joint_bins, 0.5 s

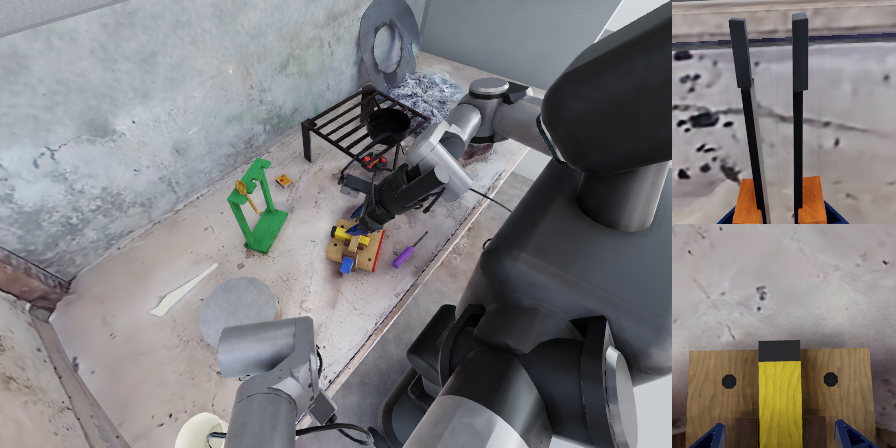R joints -77 -38 65 -125 -47 89 -15, 370 25 118, 49 23 -84, 42 -91 0, 46. L joints 40 112 20 -130 -92 -52 54, 238 366 54, 1 0 -100, 3 100 0, 27. Camera 106 382 750, 38 -43 -82, -74 -67 0

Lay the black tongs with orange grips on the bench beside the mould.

128 128 128 128 128 128 128 114 140 162 134 116 129 153 169 54
